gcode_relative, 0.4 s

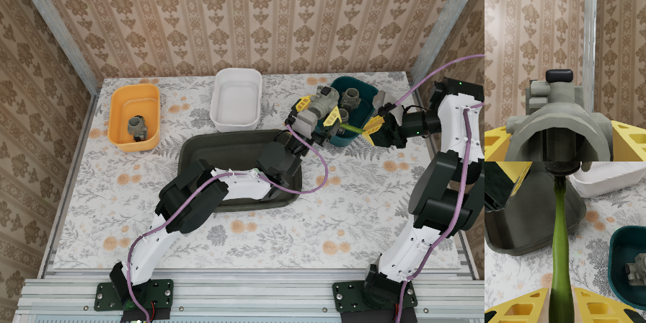R 355 -298 218, 23 78 -58, 93 -35 -10, 16. L 397 -183 276, 71 -54 46, -63 -78 6, 59. Camera -154 -19 956, 50 4 -86, 1 -100 -5

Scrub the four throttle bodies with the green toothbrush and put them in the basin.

T1 G91 G1 X-0.1 Y1.9 Z0.3 A0.0 B0.0 C0.3 S0.0
T2 G91 G1 X0.0 Y0.0 Z0.0 A0.0 B0.0 C0.0 S17.8
